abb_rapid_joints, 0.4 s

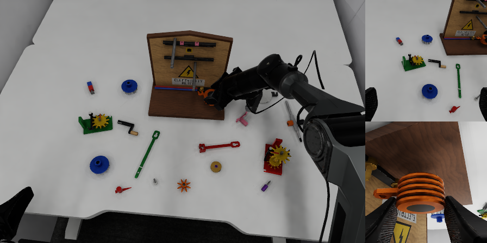R joints 13 130 -95 47 45 93, 480 -83 74, 23 59 -77, -93 36 0, 45. L joints -1 -1 -31 -9 63 0, 102 272 271, 86 -17 -47, -12 -98 13, 100. Camera 16 -43 702, 50 5 -87, 10 -99 0
T_ROB_R: MoveAbsJ [12.7,130.4,-95.0,46.7,45.2,92.5], vmax, fine, tool0;
T_ROB_R: g_MoveTo 45.2;
T_ROB_L: MoveAbsJ [-1.2,-0.8,-30.8,-9.1,63.0,0.3], vmax, fine, tool0;
T_ROB_L: g_MoveTo 99.6;

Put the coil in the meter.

T_ROB_R: MoveAbsJ [11.2,133.9,-100.8,45.6,47.7,93.3], vmax, fine, tool0;
T_ROB_R: g_MoveTo 0.0;
